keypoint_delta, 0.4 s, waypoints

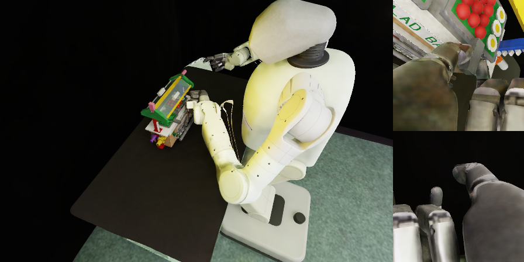R 53 680 1144, -98 5 -22, 11 -75 -65, 27, tips -32 -79 199, -28 -110 198, -15 -76 100, 4 -80 92, 22 -87 79. L -44 694 773, -80 42 44, 43 -11 89, 12, tips -29 94 190, -30 113 190, -12 79 98, 5 80 91, 24 86 80. Camera 863, 0 76 65, 100 0 0

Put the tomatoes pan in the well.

R500500500500503503501497497t500500500i500501500l500500500 L499506501495500489505497510t500500500i500500500m500500500r500500500
